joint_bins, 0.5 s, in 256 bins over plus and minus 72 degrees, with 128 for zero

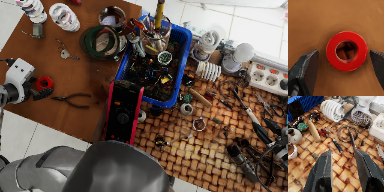R joints -5 -73 -3 21 52 5 64, 286 -293 126, 61 63 -48, 71 -71 -2, 29. L joints 46 61 71 -25 -34 67 -56, 142 366 115, 52 -9 -85, -16 -99 1, 66. Camera 112 6 689, 20 8 -98, 38 -92 0

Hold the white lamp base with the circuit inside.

128 128 128 128 128 128 128 95 124 132 150 116 115 142 117 178
